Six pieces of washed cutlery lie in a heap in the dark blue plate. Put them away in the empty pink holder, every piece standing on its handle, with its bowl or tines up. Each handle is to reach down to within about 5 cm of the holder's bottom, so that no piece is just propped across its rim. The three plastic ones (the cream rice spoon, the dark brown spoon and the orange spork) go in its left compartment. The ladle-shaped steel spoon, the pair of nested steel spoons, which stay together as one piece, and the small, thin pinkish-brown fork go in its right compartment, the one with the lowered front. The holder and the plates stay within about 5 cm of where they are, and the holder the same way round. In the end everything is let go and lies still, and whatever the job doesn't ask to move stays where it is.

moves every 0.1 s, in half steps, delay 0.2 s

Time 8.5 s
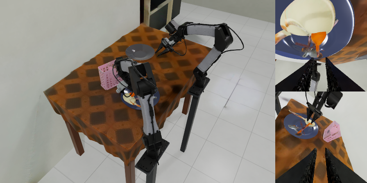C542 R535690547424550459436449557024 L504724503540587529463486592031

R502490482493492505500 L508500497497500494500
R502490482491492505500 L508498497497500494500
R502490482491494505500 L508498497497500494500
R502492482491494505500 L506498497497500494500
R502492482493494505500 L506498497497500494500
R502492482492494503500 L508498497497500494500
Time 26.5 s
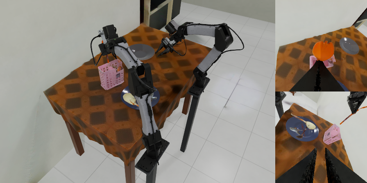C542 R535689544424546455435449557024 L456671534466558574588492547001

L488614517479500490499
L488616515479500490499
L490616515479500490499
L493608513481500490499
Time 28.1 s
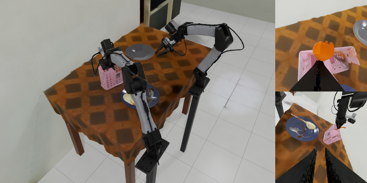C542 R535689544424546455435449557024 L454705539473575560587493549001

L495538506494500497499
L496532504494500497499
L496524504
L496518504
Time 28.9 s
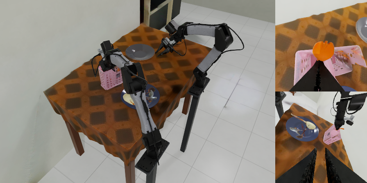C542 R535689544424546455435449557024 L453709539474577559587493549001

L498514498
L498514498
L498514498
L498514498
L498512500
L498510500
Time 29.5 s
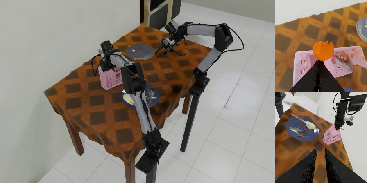C542 R535689544424546455435449557024 L453709540474577558587493549001

L500506498
hold
hold
hold
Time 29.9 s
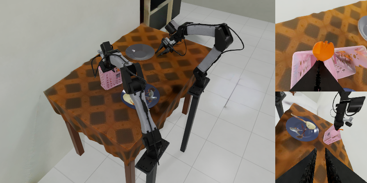C542 R535689544424546455435449557024 L453711540474577558587493549001

hold
L500498498500500500523
L502498498500500500523
L502498498500500500516
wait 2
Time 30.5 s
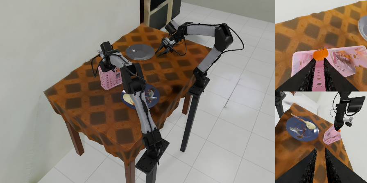C542 R535689544424546455435449557024 L453711540474577558587493549022

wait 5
R496504496498500496507 L500496500
R495508489499500492507 L500494500
R489516475498498482500 L502486500502500500500
R483524466497498472500 L502476498504500502500
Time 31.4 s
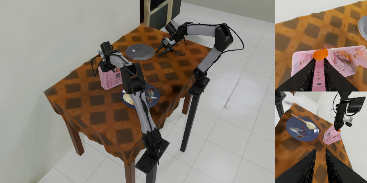C542 R535689544424546455435449556026 L453711540474577558587493549022

R476536457498500460500 L505458494508500503500
R471548455498504447500 L507442487510500505500
R471560451500506440500 L510418477512500505500
R471564453505510436500 L513394469515500508500
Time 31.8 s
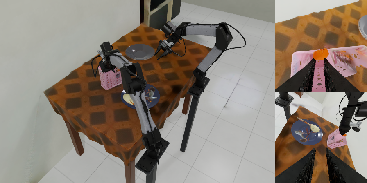C542 R532690535433552448426455550030 L453712539474578557587493549023

R473564455513510437500 L517388458513506509500
R472564457517512437500 L520396446509512511500
R474564459524512440500 L521420432503524510500
R474566459528512443500 L527444420495532510500
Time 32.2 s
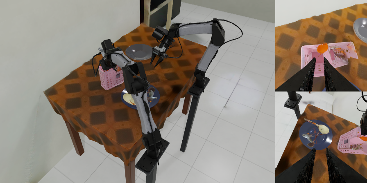C542 R527696522452569445414475545030 L455702534473576559588494548022

R478566461534512445500 L529464413489542509500
R478564463538510448500 L534472411489550511500
R488552485532512461500 L531474439493540507500
R490552485536512464500 L535474437495544508500
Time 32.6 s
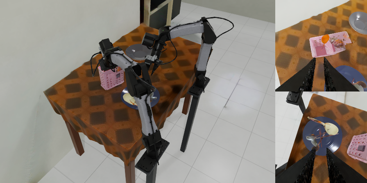C542 R521703510472583452409492540030 L457696522478577560593499536023

R490554481542510464500 L537474434499548508500
R487546489535508472500 L536480442500540504500
R488552481541506472500 L535472435503542506500
R490554483547506471500 L537470434505548507500
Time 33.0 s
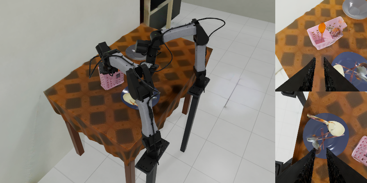C542 R518708502485592464407500538030 L460697511487580559598503518023

R487544493541508478500 L536476445506540505500
R490552485545504479500 L537474440510544505500
R495556487553504477500 L543476434513548507500
R488546497546504485500 L540480444510540505500
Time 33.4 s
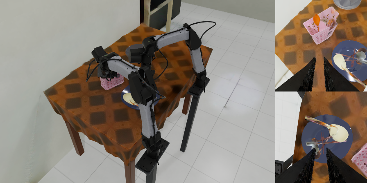C542 R514712494494597477406503535030 L462695502494580560600506501023

R496562500550500485500 L541474440515542508500
R503568510556500486500 L543472436521548508500
R496556518547502489500 L540480446518538504500
R497564524547500493500 L540476442523540507500
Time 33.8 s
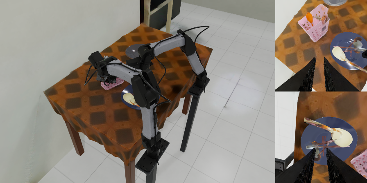C542 R513717488500600492405502532030 L464695492502577563598510484023

R503564532547500493500 L547474439527544509500
R498552534541500496500 L546478449523536507500
R499548532537500496500 L542472442529536511500
R499542532532500497500 L549472441533538514500
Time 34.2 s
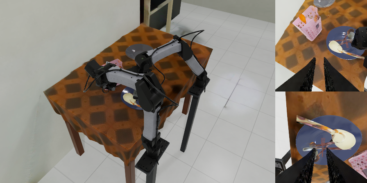C542 R512723486502600506405500530030 L467695483509573567595515471023

R499532532528502499500 L545478451527532509500
R499530528524504499500 L541476450529528509500
R499526526520504498500 L545476456531528509500
R501526526519504496500 L545480453531526509500
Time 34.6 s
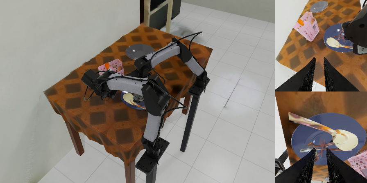C542 R512727487502599514404498528030 L468694472512567573589525463023

R501528524519504496500 L540476466526522505500
R501528524519504496500 L541474476524520505500
R501528524519504496500 L540476480522518502500
R501526524519504496500 L539480476520514500500
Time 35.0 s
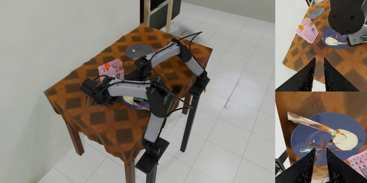C542 R512727487501599515404497528030 L470693465514560579583536458023

R501526524519504496500 L537480478518512498500
R502522522516502498500 L536480482516512498500
R502514520514502497500 L535480488515510496500
R502512518512502497500 L535480488515510494500
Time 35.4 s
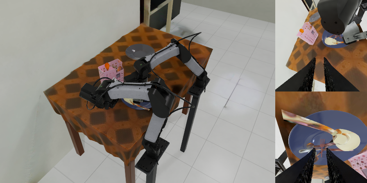C542 R511729488502598517404497529030 L472692461515555582579544456023

R502512518512502497500 L534480485515508494500
R502512516512502497500 L532482487515506494500
R502512516512502497500 L533484491513506491500
R502512516512502497500 L532482497511506491500
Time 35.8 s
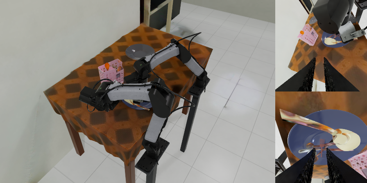C542 R511729488502598518404497529030 L472692459516553584576548456023

R502512516512502497500 L528480501509504489500
R502512516512502497500 L528480501509502489500
R503510514510500497500 L526480501507502489500
R503506512508500499500 L526480501507502489500
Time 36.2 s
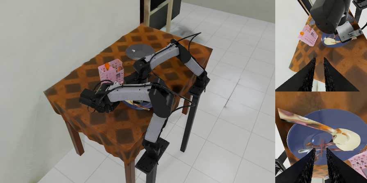C542 R511729489502598519404497529030 L473692458517551584575549455023

R501500506 L526482501507502487500
R502498504 L526482501507502487500
R502498502 L526482501507502487500
R502498504 L524482501507502489500
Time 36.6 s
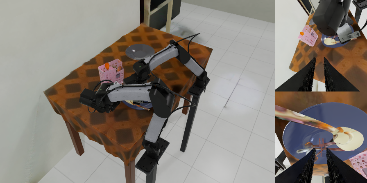C542 R511731490503597523404496529030 L473692458517551584575549455023

R502498502 L524482501507502489500
R502498502 L520484500507502491500
L518484500507500491500
L518486500505500490500
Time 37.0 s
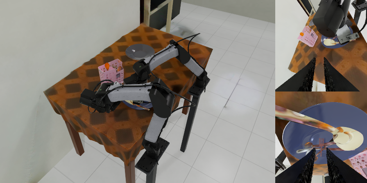C542 R511731490503597523404496529030 L474692458518550585575548455023

L516486500505500492500
L516488500505500492500
L516488500505500492500
L516488500505500490500
L516490500505500490500
L516490500505500490500
L516490500505500490500
L516490500505500492500
L516490500503500492500
L514492499503500492500
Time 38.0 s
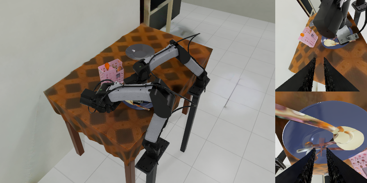C542 R512730490503597523404496529030 L475691458518549585575549456023

L512492501503500492500
L510492501503500492500
L510494501503500492500
R498506500 L510494501503500492500
R494510499 L510494501503500492500
R488520499500502498500 L510494499501500492500
R484528500 L510494499501500492500
R486536501503502494500 L508494501501500494500
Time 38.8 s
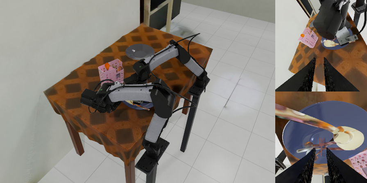C542 R511731490503597523404496529030 L475690458518549586575549456023

R494536503503502494500 L506494501
R494526503 L506494501
R498522504502502496500 L506494501
R496522504 L506494501
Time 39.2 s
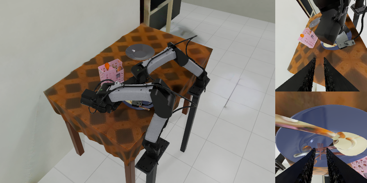C542 R510735490505597525404498529030 L476690458519548585576548456023

R498528504503502494500 L506494501
R498522504 L506494501
R496520504 L504494500
R498518504 L504496500
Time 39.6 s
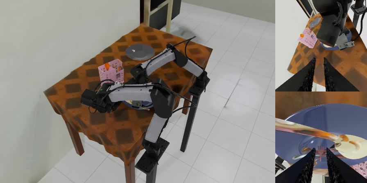C542 R510737490507596525404499529030 L476690458519548585576548456023

R498514504 L502496500
R498514504
R498514504
R498514504
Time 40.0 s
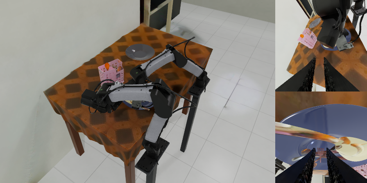C542 R510738490508596526404500529030 L476690458520548586577547456023

R498514504
R498514504
R498510502
R498506500
R498504500
R496504500
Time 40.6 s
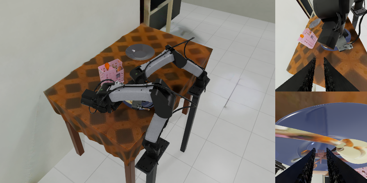C542 R511739490509596526404501529030 L477690458520548586577547456023

R496504500
R498504500
R498504500
R496504500
R496504500
R496504500
R496504500
R496504500
R498504500
hold
R500502500500500500469
R500502500500500498469
R502502500500500498487
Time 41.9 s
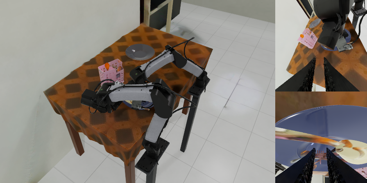C542 R510739490508596526404500529021 L477690458520548586577547456023

R502502500500500498495
R502502500500498498495
R502502500500498498495
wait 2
R502494500500500500495
R502486500500500502495
R502466500497500506495
R502448502495500510495
R500424502492500517495
R500398500490500523495
R494376497485500529495
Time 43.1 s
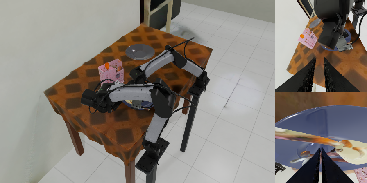C542 R511739490508596526404500530006 L477690458520548586577547456023

R488366495482500534495
R494386497485500529495
R498410498490500523495
R500440500492500515495
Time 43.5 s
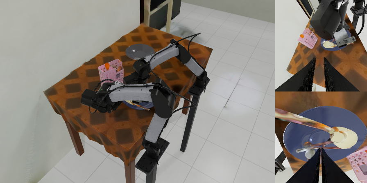C542 R510727489499598521405492530006 L477690458520548586577547456023

R502458500495500512495
R502462500495500510495
R500460500495500510495
R500460500495500512495
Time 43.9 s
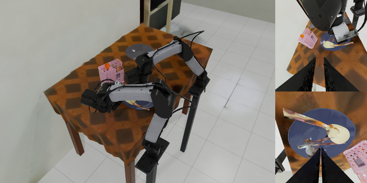C542 R510722489495598519405489530006 L477690458520548586577547456023

R500460500495500512495
R500460500495500512495
R498458500495500512495
R498458500495500512495
R496460500495500512495
